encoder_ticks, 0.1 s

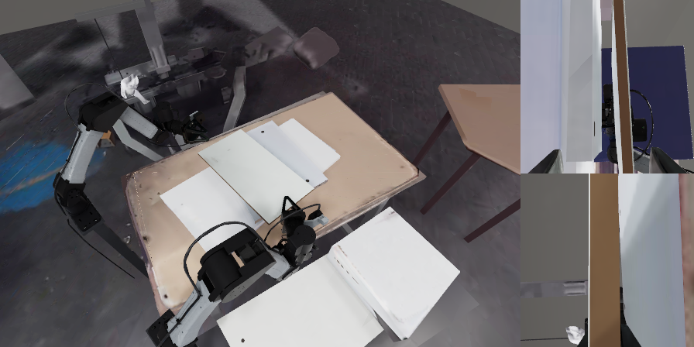R joints -10 128 61 65 -64 90, 500 -249 115, 60 80 -2, -3 0 -100, 10. L joints 6 139 74 64 73 -89, 513 204 89, 39 -92 -1, 2 0 100, 41. Camera 113 -516 873, 42 43 -80, 70 -71 -1
1929,3506,2737,2792,1321,3067,10,2117,3631,2885,2776,2877,1031,41

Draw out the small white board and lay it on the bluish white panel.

1916,3526,2732,2827,1407,3073,0,2117,3631,2885,2775,2877,1031,41
